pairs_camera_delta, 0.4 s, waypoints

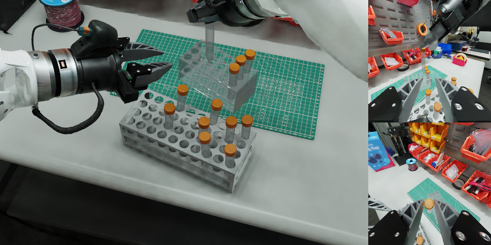R 46 -185 754, -34 -10 93, 88 -39 28, 20. L -38 -102 752, 85 -17 51, 47 70 -54, 27. Camera 765, 0 -60 -80

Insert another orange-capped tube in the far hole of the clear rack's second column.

R: position x=+58 y=-32 z=+58 rotation rx=+0.1 ry=+2.8 rz=+5.1 grip=-6 | L: position x=-22 y=+81 z=+44 rotation rx=-1.1 ry=-0.1 rz=-0.1 grip=+1
